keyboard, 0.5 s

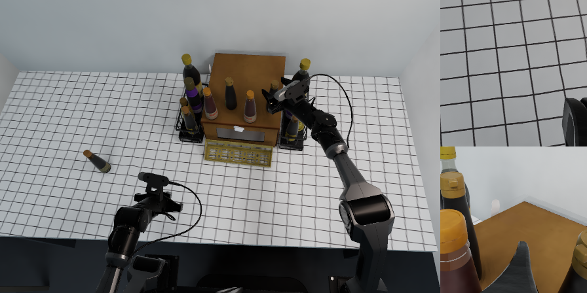R 104 751 569, -54 18 82, 83 0 55, 70. L -246 850 248, 13 85 51, 97 0 -25, 0. Camera 1029, -9 90 43, 100 10 0

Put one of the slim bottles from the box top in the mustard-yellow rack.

R> a1 s1 x57
